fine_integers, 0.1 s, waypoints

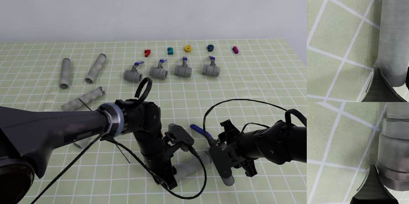R 271 -158 24, 40 15 -90, 82 38 43, 43. L 191 17 28, -26 -21 -94, -86 -40 33, 32. Camera 32 38 551, 62 0 -78, -2 -100 -2
27121,-15752,2400,15341,23766,5128,4266,19149,1677,2850,23799,-14955,-1539,3223

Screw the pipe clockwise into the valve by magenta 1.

27189,-15723,2395,15369,23854,5028,3048,18923,481,3250,28721,-18260,5841,2146
